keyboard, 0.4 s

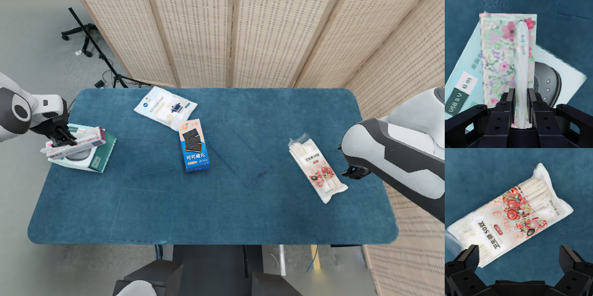R 402 593 198, 0 100 0, -13 0 -99, 85. L -555 616 286, -2 100 -4, 38 -3 -92, 13. Camera 766, 0 92 38, 100 0 0

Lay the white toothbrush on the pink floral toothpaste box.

L> r1 s1 x13
